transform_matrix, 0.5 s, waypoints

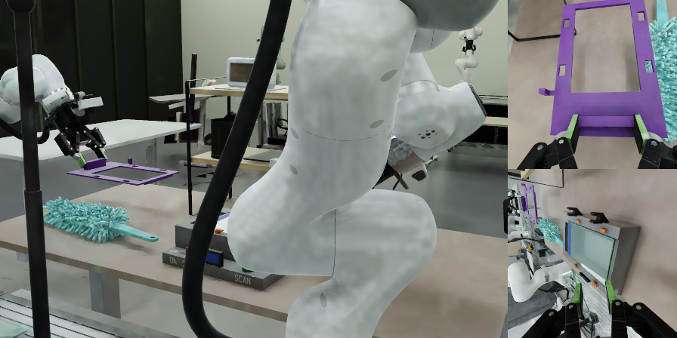R 357 -246 162, -1 80 -60, 13 -59 -80, 35. L 473 467 135, -2 -62 -78, -100 3 0, 71. Camera -639 -652 458, 85 47 -22, 49 -87 0
right matrix: 0.991 0.134 -0.006 0.357 0.085 -0.591 0.803 -0.246 0.104 -0.796 -0.597 0.162; gripper: 0.035
left matrix: -0.019 -1.000 -0.017 0.473 -0.785 0.025 -0.620 0.467 0.620 0.002 -0.785 0.135; gripper: 0.071

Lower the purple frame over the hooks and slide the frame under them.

right matrix: 0.878 0.477 0.034 0.389 0.311 -0.623 0.718 -0.244 0.363 -0.620 -0.696 0.258; gripper: 0.076
left matrix: -0.050 -0.998 -0.040 0.402 -0.787 0.064 -0.613 0.360 0.615 0.001 -0.789 0.162; gripper: 0.031
